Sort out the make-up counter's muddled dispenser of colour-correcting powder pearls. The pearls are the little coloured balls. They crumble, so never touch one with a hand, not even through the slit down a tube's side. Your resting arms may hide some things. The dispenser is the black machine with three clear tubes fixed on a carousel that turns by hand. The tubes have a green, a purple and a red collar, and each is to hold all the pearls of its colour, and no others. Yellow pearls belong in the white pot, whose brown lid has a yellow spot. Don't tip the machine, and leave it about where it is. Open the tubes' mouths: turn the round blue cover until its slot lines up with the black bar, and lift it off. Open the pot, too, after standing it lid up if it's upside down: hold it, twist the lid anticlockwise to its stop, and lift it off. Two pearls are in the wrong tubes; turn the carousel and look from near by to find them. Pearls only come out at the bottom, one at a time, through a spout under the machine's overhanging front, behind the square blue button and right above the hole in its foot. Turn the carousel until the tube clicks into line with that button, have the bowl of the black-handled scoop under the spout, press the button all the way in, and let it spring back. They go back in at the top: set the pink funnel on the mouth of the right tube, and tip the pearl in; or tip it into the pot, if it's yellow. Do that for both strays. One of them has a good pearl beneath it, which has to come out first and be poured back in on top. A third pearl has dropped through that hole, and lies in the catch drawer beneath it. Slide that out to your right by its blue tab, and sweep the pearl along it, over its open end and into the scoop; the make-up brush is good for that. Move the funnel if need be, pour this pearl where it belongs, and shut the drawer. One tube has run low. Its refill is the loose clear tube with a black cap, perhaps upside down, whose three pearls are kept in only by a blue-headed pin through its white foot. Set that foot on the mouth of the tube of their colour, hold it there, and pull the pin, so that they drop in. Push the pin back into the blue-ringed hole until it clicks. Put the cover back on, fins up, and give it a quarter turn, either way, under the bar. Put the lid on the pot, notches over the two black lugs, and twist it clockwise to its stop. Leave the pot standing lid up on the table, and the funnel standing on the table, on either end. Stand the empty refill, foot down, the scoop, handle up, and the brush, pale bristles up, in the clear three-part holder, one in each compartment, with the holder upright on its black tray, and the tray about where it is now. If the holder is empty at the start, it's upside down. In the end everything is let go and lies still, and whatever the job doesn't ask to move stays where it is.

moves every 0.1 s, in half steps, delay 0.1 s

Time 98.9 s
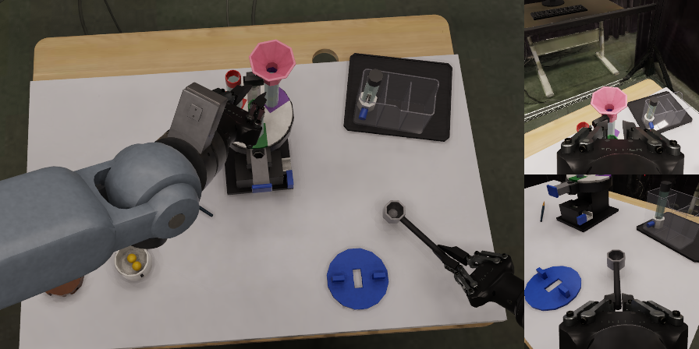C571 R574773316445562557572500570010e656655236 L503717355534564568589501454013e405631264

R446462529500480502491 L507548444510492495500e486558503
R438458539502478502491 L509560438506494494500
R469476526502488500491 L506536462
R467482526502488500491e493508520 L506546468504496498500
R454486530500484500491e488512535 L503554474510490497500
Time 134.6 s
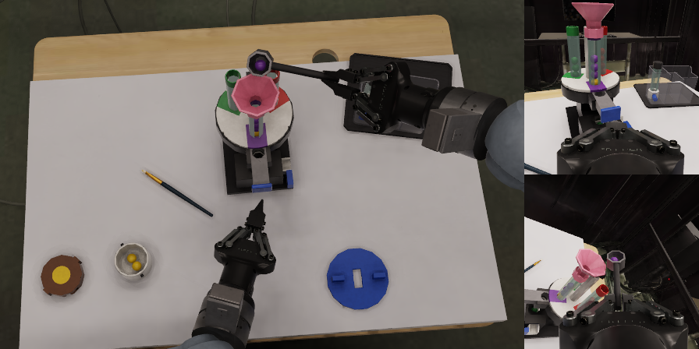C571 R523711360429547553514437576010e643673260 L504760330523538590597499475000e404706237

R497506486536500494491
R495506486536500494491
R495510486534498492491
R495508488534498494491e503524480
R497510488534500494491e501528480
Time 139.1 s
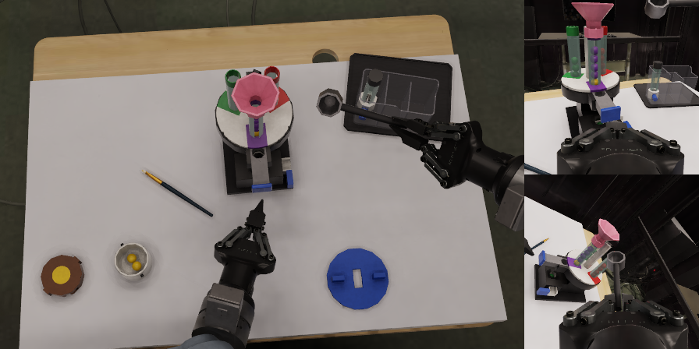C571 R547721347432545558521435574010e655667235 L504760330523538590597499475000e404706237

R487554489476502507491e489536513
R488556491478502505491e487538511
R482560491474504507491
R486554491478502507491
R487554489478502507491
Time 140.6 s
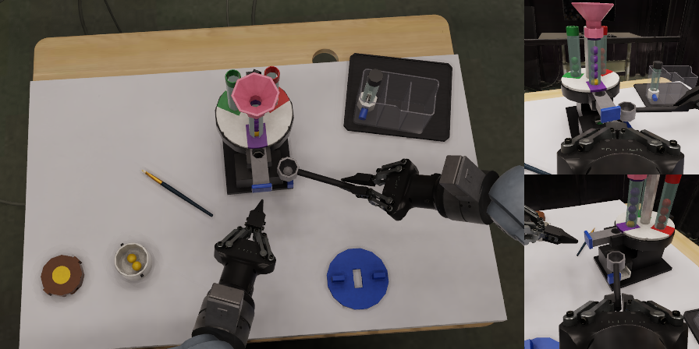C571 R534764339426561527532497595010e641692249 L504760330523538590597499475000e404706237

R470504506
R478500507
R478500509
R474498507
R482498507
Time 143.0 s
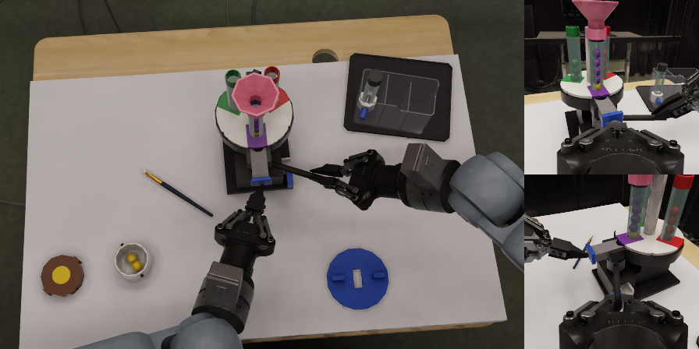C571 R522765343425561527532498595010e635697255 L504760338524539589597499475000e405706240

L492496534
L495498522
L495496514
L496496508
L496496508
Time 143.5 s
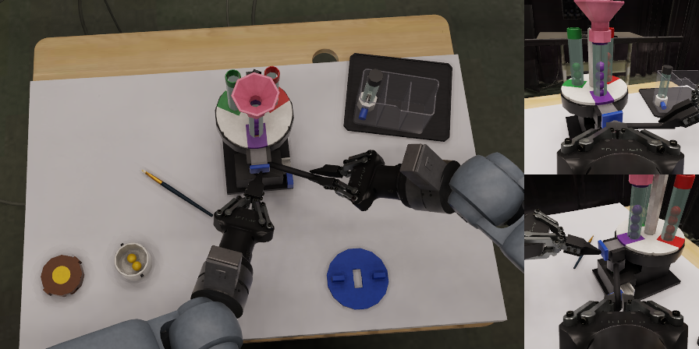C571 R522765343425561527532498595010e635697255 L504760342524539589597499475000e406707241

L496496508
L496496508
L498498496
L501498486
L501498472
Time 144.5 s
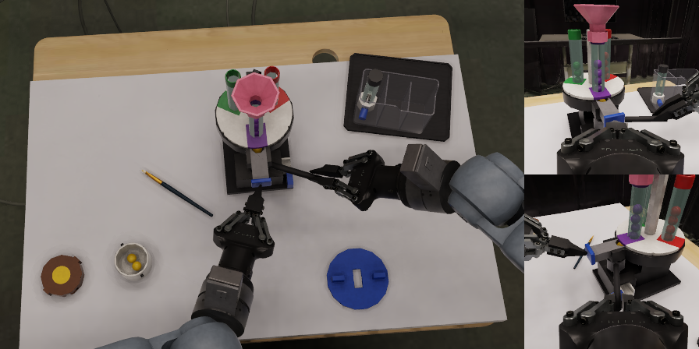C571 R522765343425561527532498595010e635697255 L504759336523538590597500476000e405708237

L505502484
L505502482
L505502480
L505504478
L507504478
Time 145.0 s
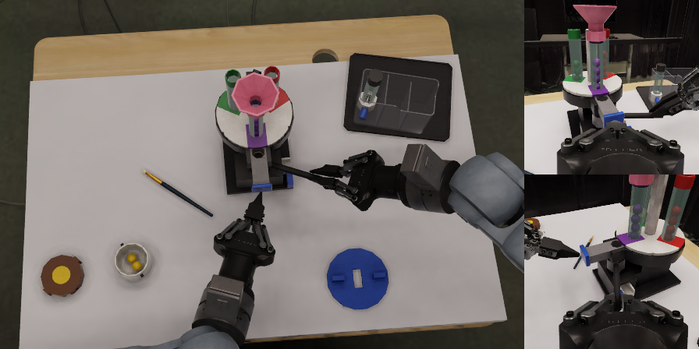C571 R522765343425561527532498595010e635697255 L504759333522537590597500476000e405708236

L507504482
L505504486
L505504490
L504504492
L504504492
L504504492
L504504492
L504504494
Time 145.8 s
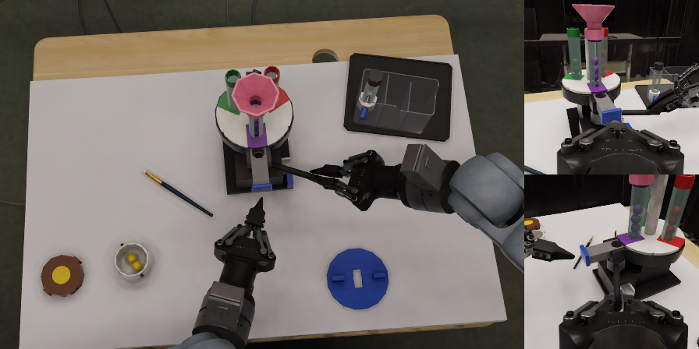C571 R522765343425561527532498595010e635697255 L504759331523538590597500476000e404708235

L502502496
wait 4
R512500497 L496488502
R522500493 L492476506
R537500488 L483452515
R539498486 L477436519
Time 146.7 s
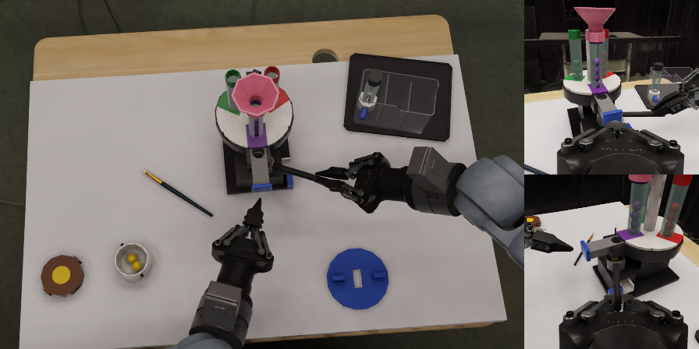C571 R525765341425561527532498595010e636696253 L503757331523539589597499475000e403706234

R535498490 L479438517
R533494484500498500491 L471448520e479480485
R535490476 L458454528e475474481
R533492480500498500491 L456464528
R528486467504492500491 L456476532
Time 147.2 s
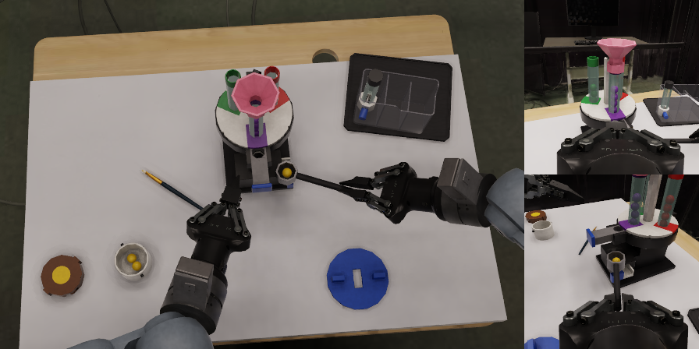C571 R535765337425561526531498595010e642691248 L495744336523538589597499475000e396699231

R528478455506490500491 L446488537
R531478452506490498491 L434492543
R517480453508488498491e522478467 L434496543
R508480456508488498491e518484471 L434498543e487484481
R506480454506488498491 L432498544e489486481
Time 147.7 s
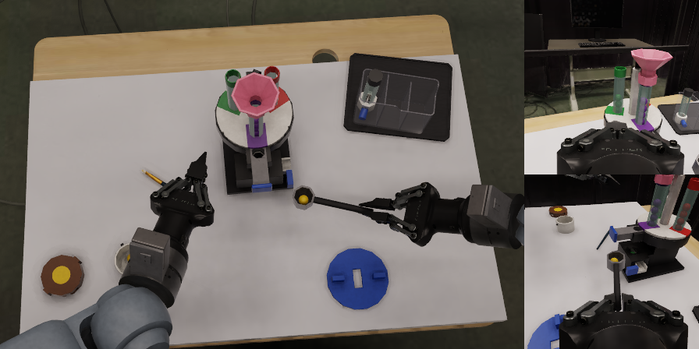C571 R541760326424560523522492597010e648684240 L481741345524538589597499474000e391691228

R505488474504492498491 L457504526
R481490475506490498491 L457502526
R462488464510484497491 L450500531
R442490465510482499491 L454496528
R429494476508486498491 L481498513
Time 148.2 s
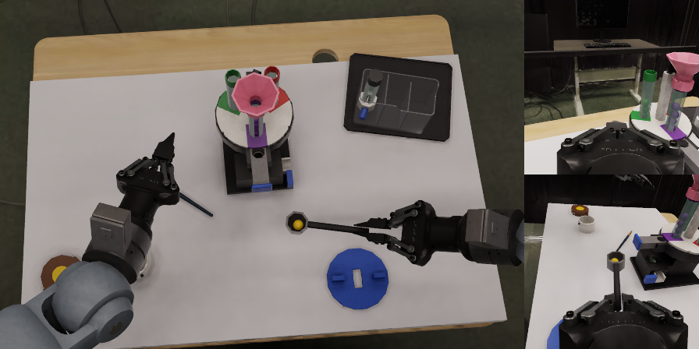C571 R537757317423561518511484598010e650682238 L469742352524538589597499475000e388688225

R439496485506490498491
R439496485508488500491
R435500489508486498491
R439498487506488498491e473542521
R440498493508488498491e469542520
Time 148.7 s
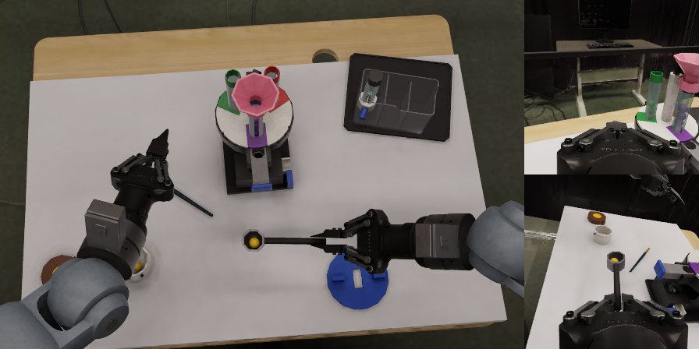C571 R521757313422561513499477597010e644690244 L468742353523538590597499475000e388687225

R434502495508488498491
R442502497506490498491
R444504503506488498491
R437508509508488496491
R443506509508490498491
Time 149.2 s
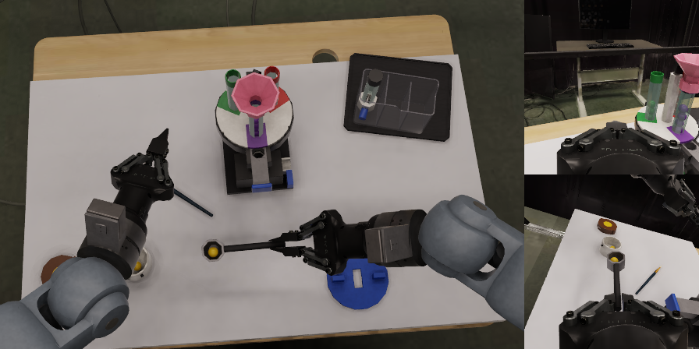C571 R504758312422562509488470595010e635699252 L468742353523538590597499475000e388687225

R445508511506488498491
R439514517508488496491
R445510517508490498491e448530531
R447512517506490498491e446528529
R443512525506490496491
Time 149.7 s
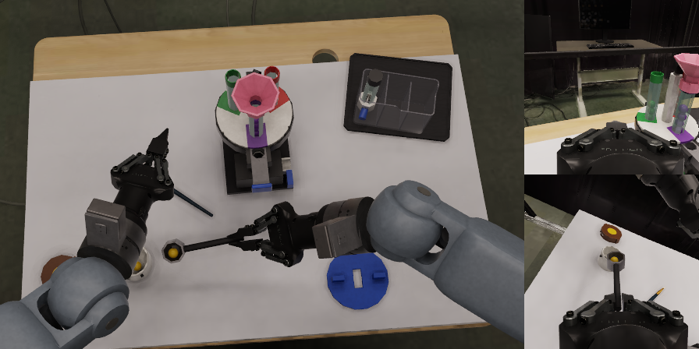C571 R489760314422563505477464590010e623705261 L468742353523538590597499475000e388687225

R445510523506488496491
R457512522506490498491
R467512520504494498491
R471510515504496498491
R475506513504496498491
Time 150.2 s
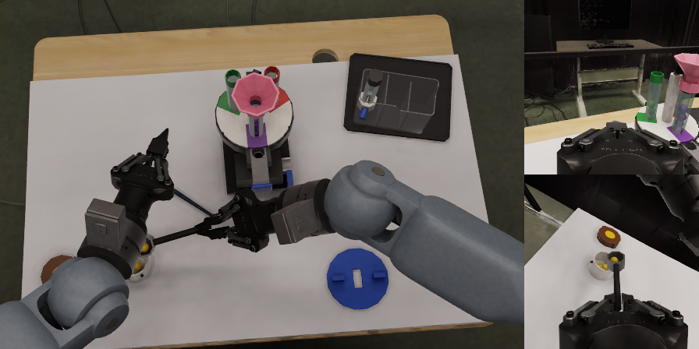C571 R477763319423564502469460586010e611708269 L468742353523538590597499475000e388687225

R481506509502496498491
R485504509
R494504506
R494504504502498498491
R492504506
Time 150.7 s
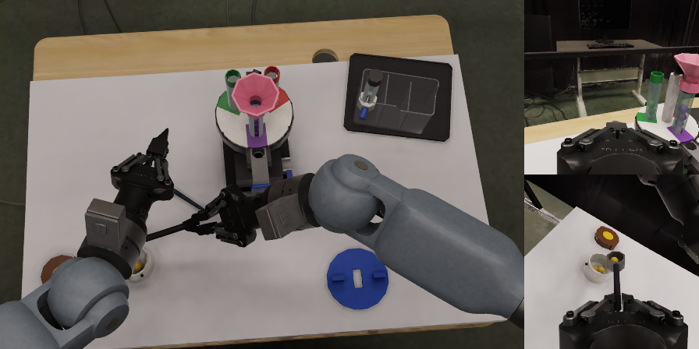C571 R472764320423564501466458584010e607708272 L468742353523538590597499475000e388687225

R488502505502496500491
R490504507
R492504508
R496502504
hold
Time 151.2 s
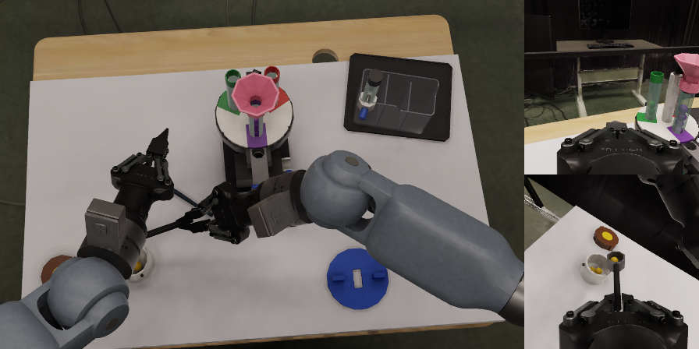C571 R470764321423564500464457583010e604708273 L468742353523538590597499475000e388687225

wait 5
R500498500508498500491
R500498500516496501491
R498492496524494501491
R498492492532494502491
R497490488534492504491
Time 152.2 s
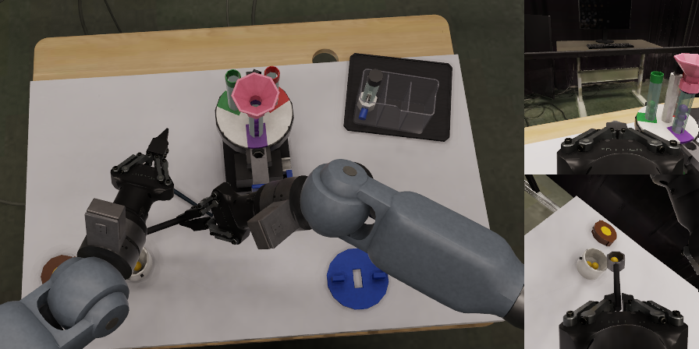C571 R470764323424564508462445575010e606708273 L468742353523538590597499475000e388687225

R497492484534490502491
R497492488534490502491
R495490486532490504491
R497494488532490502491
R497494488534488502491e513508481
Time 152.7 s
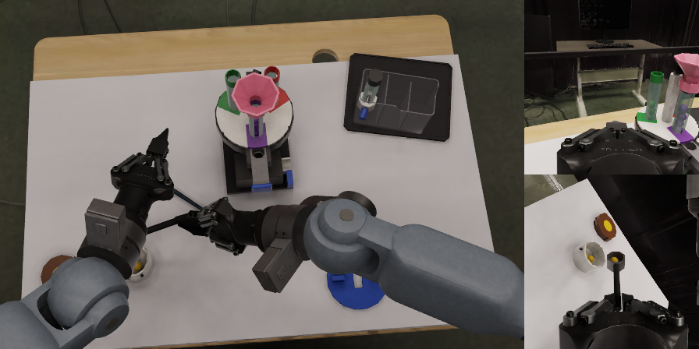C571 R469762322421558522458424550010e611708270 L468742353523538590597499475000e388687225

R497494486534488504491e513510481
R497496486532488504491
R497498486532488502491
R497500488530488504491
R499502488530488506491
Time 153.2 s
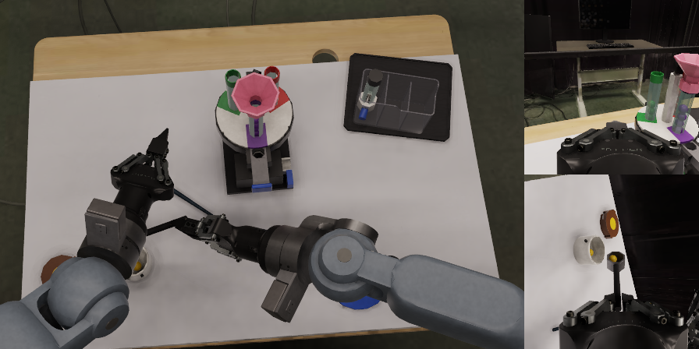C571 R468760320417547531456412518010e614708267 L468742353523538590597499475000e388687225

R502504492532488506491
R504508492530486506491
R504508492530486506491
R506510494530488508491e505510484
R506512494530488510491e501514484
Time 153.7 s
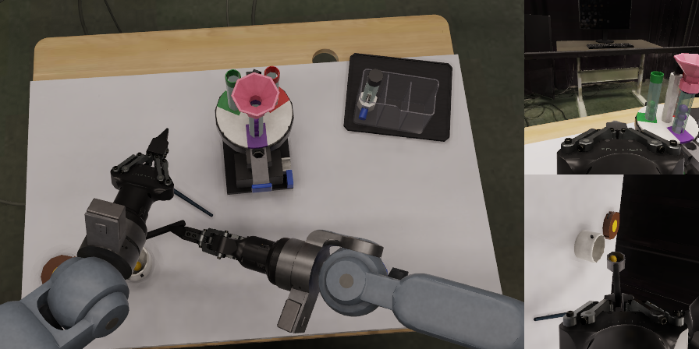C571 R468759318411532532462409485010e616708265 L468742353523538590597499475000e388687225

R508514496528486509491
R508512498528486509491
R506512500522490507491
R504510500516494505491
R502504500508496504491
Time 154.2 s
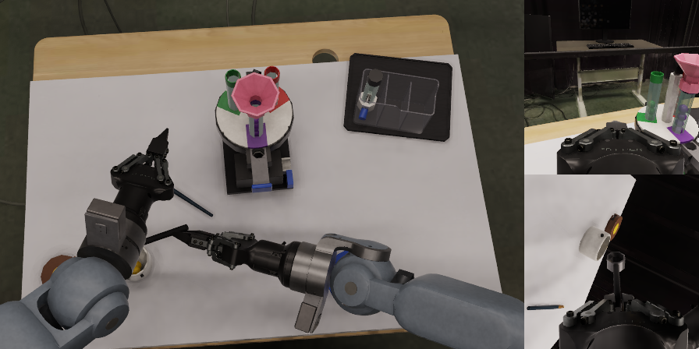C571 R469761317405517527473413459010e616710263 L468742353523538590597499475000e388687225

R502504500
hold
hold
R498500496
R498500496
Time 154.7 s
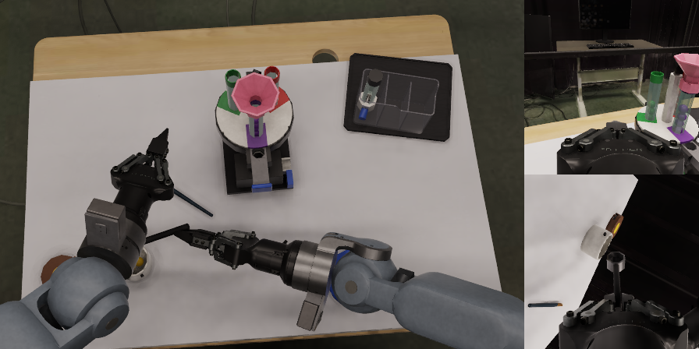C571 R469761317405515526474414457010e615711263 L468742353523538590597499475000e388687225

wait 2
R500498498492504498491
R500494500486508495491
R498484502478510493491
R496480504470514490491
R494472504470514490491
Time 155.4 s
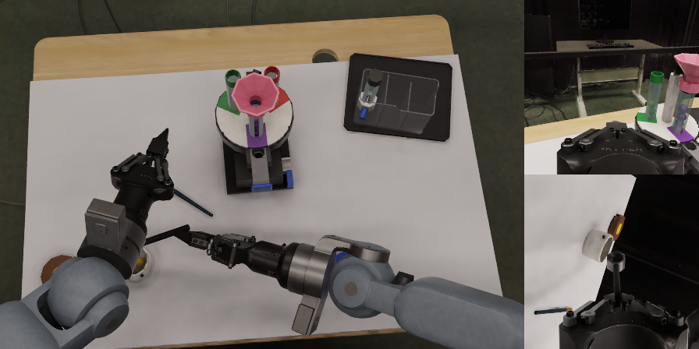C571 R469762317408525530467410471010e616710263 L468742353523538590597499475000e388687225

R494470502470514490491
R500472506470514490491
R502470506472514493491
R525462515482510495491
R545454520490504497491
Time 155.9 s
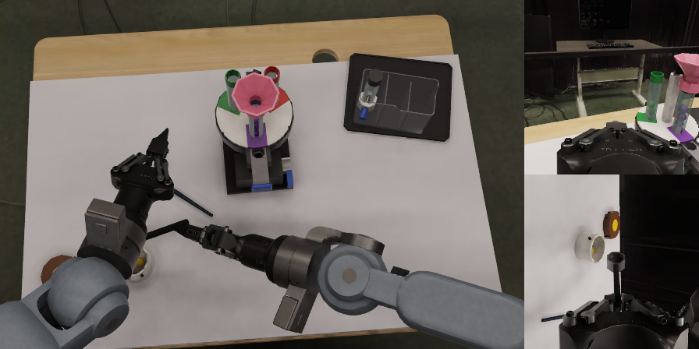C571 R470757318415542532456410502010e618708264 L468742353523538590597499475000e388687225

R541468522e529484487
R539468520e529486484
R553468517
R563462525
R537470516
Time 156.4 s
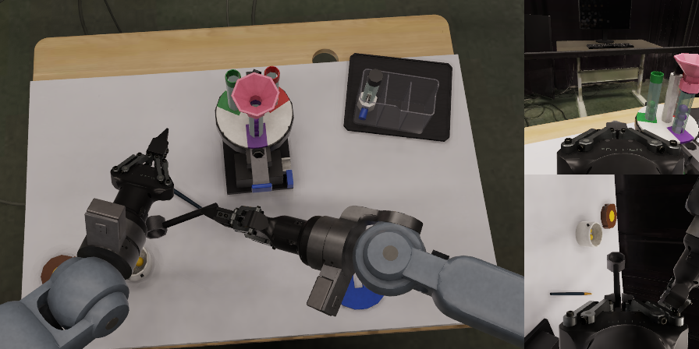C571 R483749323416544532455411505010e626702261 L468742353523538590597499475000e388687225

R535472516
R549466517
R563458529
R537470518
R537472516e521486483
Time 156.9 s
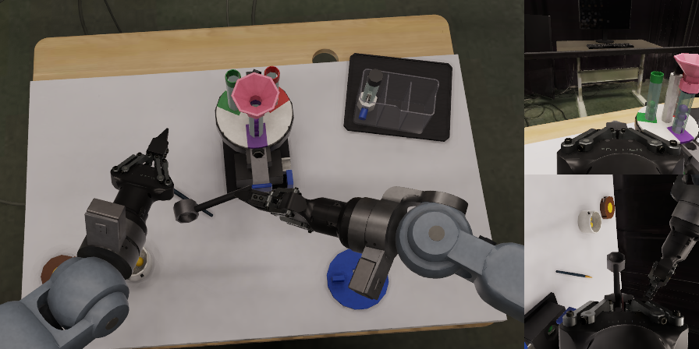C571 R495742328416544532455411505010e635694258 L468742353523538590597499475000e388687225

R549466517e527480477
R563464527
R537476516
R539472518 L504502492500498500523
R551466519 L509504484500496500523
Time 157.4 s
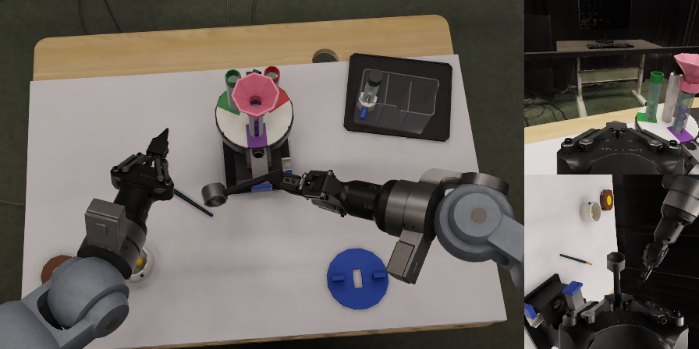C571 R506736331416544532455411505010e640689253 L468742353522538590597500476002e388688225

R565458529 L517506479498498500518
R539474518 L513506485498500500505
R539474520 L522510469498498500500
R551468519 L531518450496494500500
R559464529 L543518442494496498500
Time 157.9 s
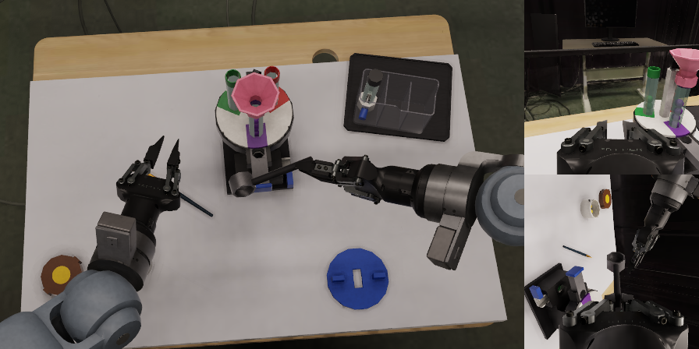C571 R517729335416544531455411505010e645683250 L470744348518539590598500480022e389689224

R539476520e511490485 L539516444496496498500
R523482513 L539518440496494500500
R522488509 L544522434494494500500e519542487
R516492507 L532510460e513530487
R508494506 L528512459496498498500
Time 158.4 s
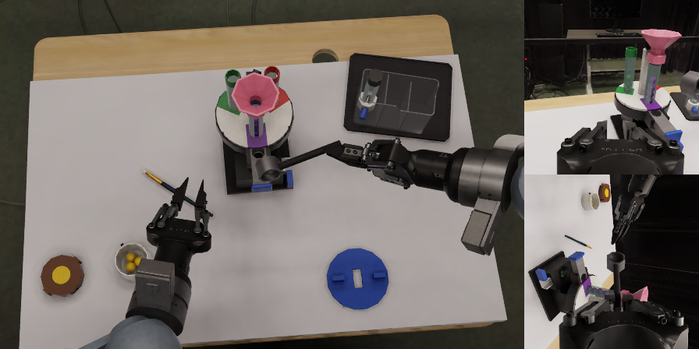C571 R525724338416544532455411505010e648679247 L480748334514543589599499485022e392697223

R502496504 L529514449496494500500
R502496504 L544522434494494500500
L528512459
L532514464496496498500
L534518456494492500500
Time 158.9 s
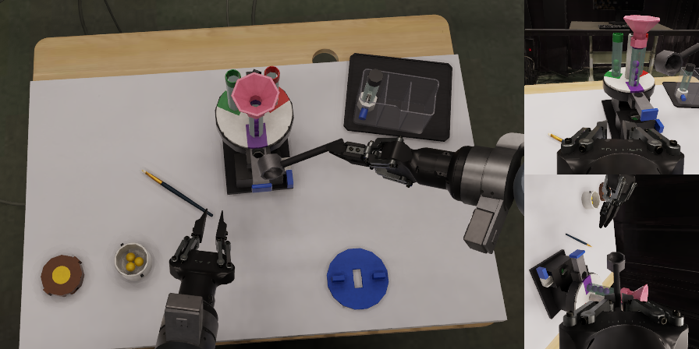C571 R526724339416544532455411505010e648679247 L486752323509545589600499490022e397704222

L543522452494496498500e537550484
Re502488502 L544524470494494500500e549560485
Re504488502 L549536479492490500500
L556536503492490500500
L551540521492490502500
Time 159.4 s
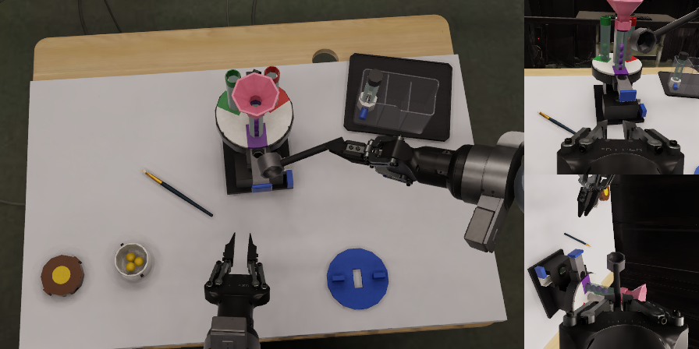C571 R526723339416543532456411505010e648678247 L498758316503550586600498497022e410718222

L531524524496492502500e562548493
L522524531496492502500e561542487
L530532542494492500500
L533530550496492500500
L514518531498494502500e546522498
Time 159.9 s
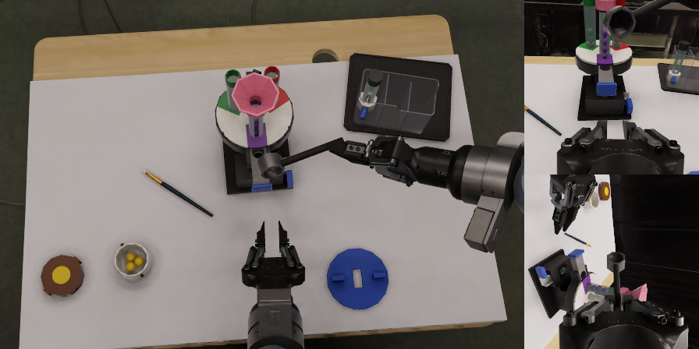C571 R526723339416544532455411505010e648678247 L509765324498554584600498504022e427730224

L513518525498496502500e545522488
L517522525496496500500
L517518527496494502500
L513514525
Re502488502 L511510521e532512496
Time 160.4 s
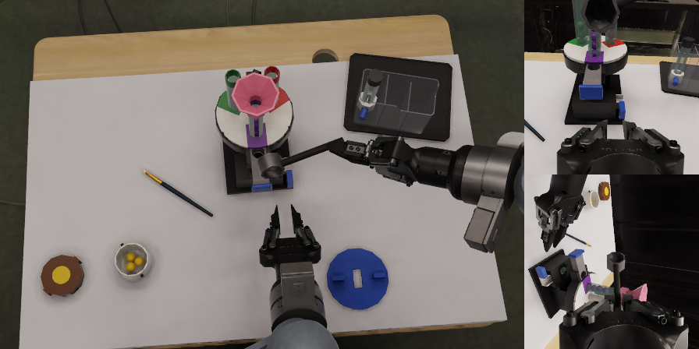C571 R526723339416544532455411505010e648677247 L514769331494556582600499508022e438734226

Re502488502 L505510516498498500500e529512489
L504510504
L504508504
L506506506
L506504508500498500500
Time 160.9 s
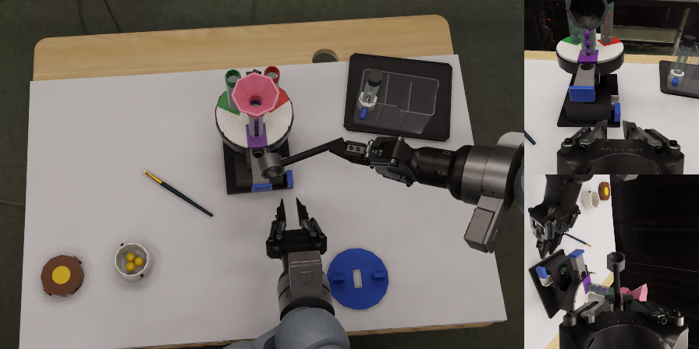C571 R526723339416544532455411505010e648676248 L515771334493557582600499509022e443736226

L505504510
L505506510500498502500
L502504508e516504497
Le510504495
hold
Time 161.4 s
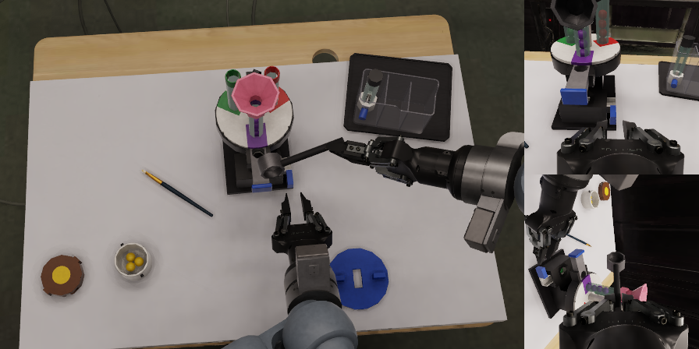C571 R526723339416544532455411505010e648676248 L517772336492557582599500510022e447737227

hold
hold
L498506508
L497512516
L496520530
L496528540
